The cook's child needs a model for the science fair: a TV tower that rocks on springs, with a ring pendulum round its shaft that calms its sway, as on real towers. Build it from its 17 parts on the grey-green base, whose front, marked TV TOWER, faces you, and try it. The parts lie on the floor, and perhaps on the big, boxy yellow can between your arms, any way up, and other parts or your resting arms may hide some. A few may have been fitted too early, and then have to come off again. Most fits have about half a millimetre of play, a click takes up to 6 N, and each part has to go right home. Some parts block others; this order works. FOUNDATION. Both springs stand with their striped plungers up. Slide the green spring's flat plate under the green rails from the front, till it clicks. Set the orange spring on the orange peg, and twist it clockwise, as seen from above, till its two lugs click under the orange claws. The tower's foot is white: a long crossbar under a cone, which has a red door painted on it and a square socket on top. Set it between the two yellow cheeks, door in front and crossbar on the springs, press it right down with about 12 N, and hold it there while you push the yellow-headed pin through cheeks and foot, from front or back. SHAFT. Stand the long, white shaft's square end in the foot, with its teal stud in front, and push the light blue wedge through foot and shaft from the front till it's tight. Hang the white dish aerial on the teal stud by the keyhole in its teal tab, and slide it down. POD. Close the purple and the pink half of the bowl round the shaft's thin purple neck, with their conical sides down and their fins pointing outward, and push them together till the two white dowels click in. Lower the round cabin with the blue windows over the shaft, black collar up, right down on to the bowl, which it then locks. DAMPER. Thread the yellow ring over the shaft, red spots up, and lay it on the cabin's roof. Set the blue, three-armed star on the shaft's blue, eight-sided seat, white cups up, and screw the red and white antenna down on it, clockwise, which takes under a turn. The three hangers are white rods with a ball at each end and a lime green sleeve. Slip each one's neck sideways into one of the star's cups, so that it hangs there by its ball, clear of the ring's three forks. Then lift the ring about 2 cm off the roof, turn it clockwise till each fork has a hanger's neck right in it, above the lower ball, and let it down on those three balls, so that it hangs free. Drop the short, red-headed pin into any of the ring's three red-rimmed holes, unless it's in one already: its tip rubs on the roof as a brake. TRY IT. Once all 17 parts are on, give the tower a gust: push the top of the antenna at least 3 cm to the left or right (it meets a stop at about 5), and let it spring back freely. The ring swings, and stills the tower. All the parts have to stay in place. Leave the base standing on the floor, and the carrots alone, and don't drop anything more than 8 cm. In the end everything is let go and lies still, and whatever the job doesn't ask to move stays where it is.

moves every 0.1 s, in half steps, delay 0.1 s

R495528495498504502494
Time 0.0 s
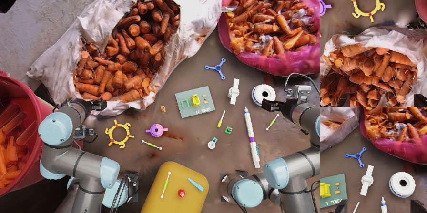C576 R612716312499588548600501501088 L433715312499587550400500498088

R490554490494510501494
R480602479489518502482
R474640472485524503482
R467670464483528504476
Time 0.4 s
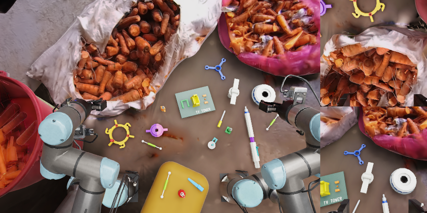C576 R611724311500589545600501496082 L433715312499587550400500498088

R464690461481532504478
R462700459478534505475
R463704457478534505478
R463706457478534505474
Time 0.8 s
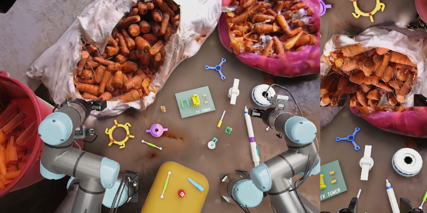C576 R606747306504593537599503483059 L433715312499587550400500498088

R461708454478534505477
R461708454479534503483
R461708454477534503486
R463704457477534503494
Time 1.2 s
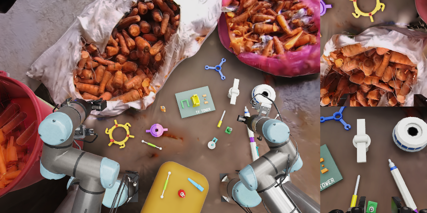C576 R602772301507596528595502469036 L433715312499587550400500498088

R463700457479534503500
R470670462481530504500
R474642468485524503500
R482596478489516502500
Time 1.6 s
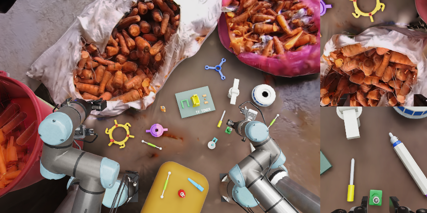C576 R597794296508598518590500456034 L433715312499587550400500498088

R489560485493510503500
R494532490498506502500
R497516495
R498506498
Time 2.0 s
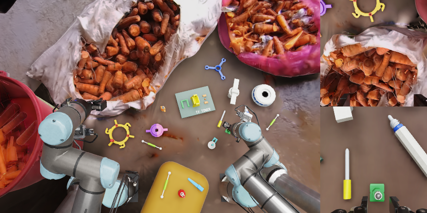C576 R596801295508598515588500453034 L433715312499587550400500498088

hold
hold
hold
hold
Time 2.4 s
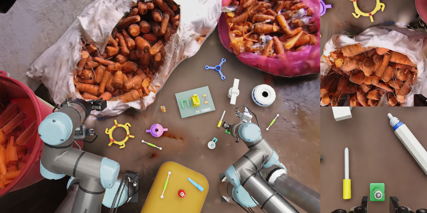C576 R596802295508598515588500452034 L433715312499587550400500498088

R503522503
R505546505
R508566508
R510580510
R508576510
R508568510
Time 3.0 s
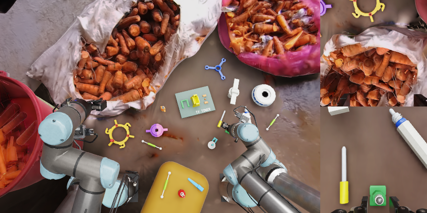C576 R597810296508598516588500452034 L433715312499587550400500498088

R507548506
R505530503
R503516503498500500466
R502508500498500500466
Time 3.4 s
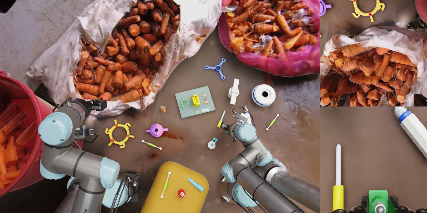C576 R597815296508598515588500452034 L433715312499587550400500498088

R500504500498500500466
hold
R500498502500500500478
R500498502500500500479
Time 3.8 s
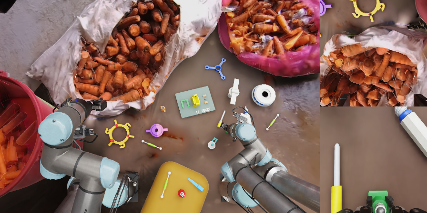C576 R597816296508599515588500452021 L433715312499587550400500498088

R500498500500500500479
R500498500500500500479
R498470502
R493442503500498500490
R457436519500484500490
R423438534500472500490
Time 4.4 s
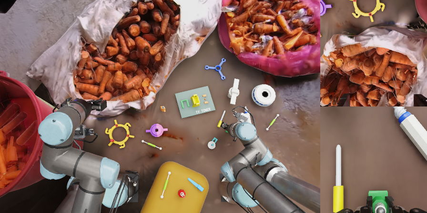C576 R597812297508599515588499453021 L433715312499587550400500498088

R379452555500454500490
R345466570500444500490
R322476579500434500490
R308482586500430502490
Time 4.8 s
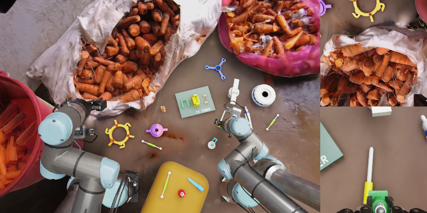C576 R582806304506599516596499470021 L433715312499587550400500498088

R300486586500428502490
R298488588500428502490
R300494586502428500490
R305500585502430500490
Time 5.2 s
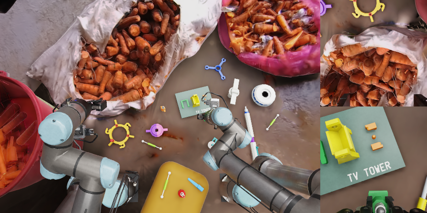C576 R559804314500599516600500500021 L433715312499587550400500498088

R348522566502444500490
R389544547500460500490
R432544528500476500490
R462534514500486500490
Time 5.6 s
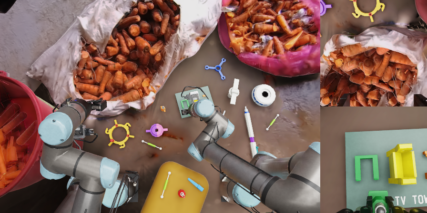C576 R541807322496599517598500522021 L433715312499587550400500498088

R480522508500494500490
R491512504
R496506501
hold
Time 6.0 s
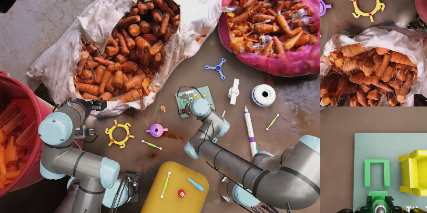C576 R539810323496599516597500524021 L433715312499587550400500498088

hold
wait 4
R502508498
R502518498
R502520502
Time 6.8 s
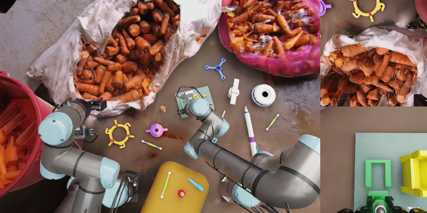C576 R539810323496599516597500524021 L433715312499587550400500498088

R499520504
R498514510
R497508514
R496504516
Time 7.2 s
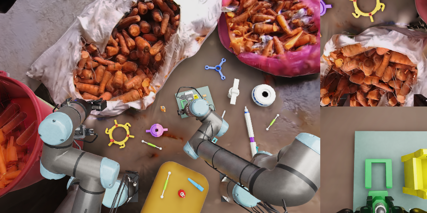C576 R539813323496599516597500524021 L433715312499587550400500498088

R496502520
R496500520
R495500521
R496500518
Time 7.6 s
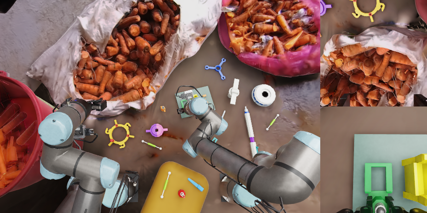C576 R538813325496599516597500524021 L433715312499587550400500498088

R497500512
R498498508
R499498504
hold
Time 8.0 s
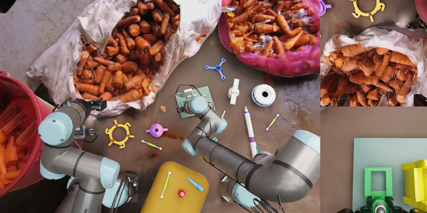C576 R538813326496599516597500524021 L433715312499587550400500498088

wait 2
R498500508502500500490
R497500512
R496500518
R496500520
R495500521
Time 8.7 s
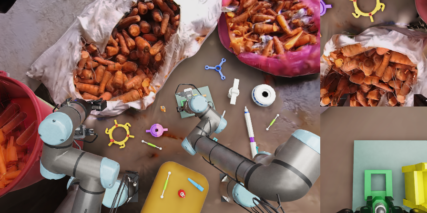C576 R538813328496598517597500524021 L433715312499587550400500498088

R495500521
R495500521
R500500500
hold
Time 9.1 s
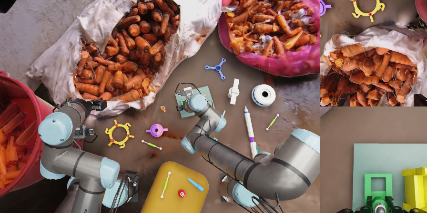C576 R538813329496599516597500524021 L433715312499587550400500498088

R501500496
R503500486
R503498488506500501490
R503498488510500502490
R501498494508500502490
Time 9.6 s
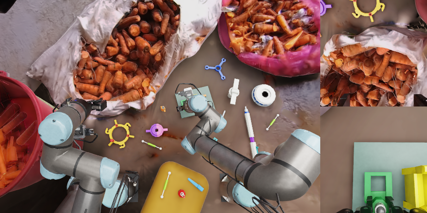C576 R538813328496598518597500524021 L433715312499587550400500498088

R500498500506500501490
R499498504
R499498506
R499498506
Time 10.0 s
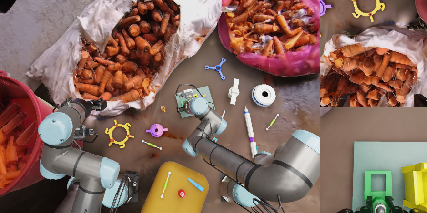C576 R538813328495598520597500524021 L433715312499587550400500498088

R498496508
R498498508
R499498506
R499498504
R499498504
R499498504
R499498504
R499498504
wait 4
R500498502502502500514
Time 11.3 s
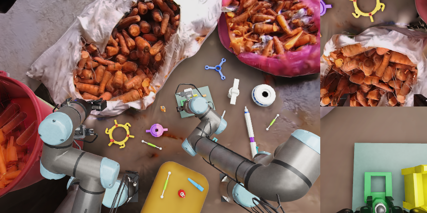C576 R538813328495598520597500524021 L433715312499587550400500498088

R500498502502502500511
R500498502502502500511
R500498502502500500511
R500498502502500500510
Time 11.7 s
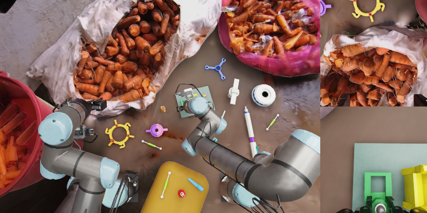C576 R538812329495598520597500524033 L433715312499587550400500498088

hold
hold
hold
hold
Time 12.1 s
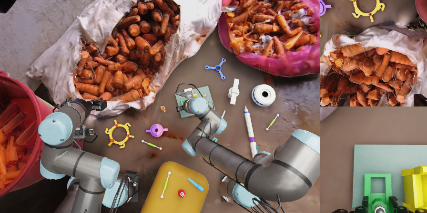C576 R538812328495598521597500524032 L433715312499587550400500498088

hold
R504502482496500499500
R508502465492500498500
R513504454488500497500
R514506446488502497500
R512508458490502498468
R507510471494500499468
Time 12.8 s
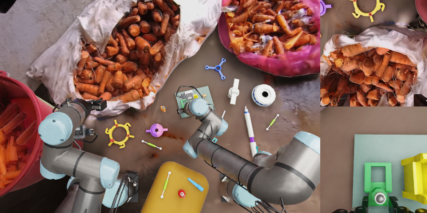C576 R539813323496599517597500524032 L433715312499587550400500498088

R504508484496500499468
R502506492
R500504498498500500480
R500502498500500500494
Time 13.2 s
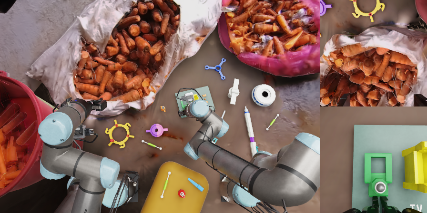C576 R539814321496599515597500524000 L433715312499587550400500498088

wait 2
R499504504
R498506508
R498506510
R497504512
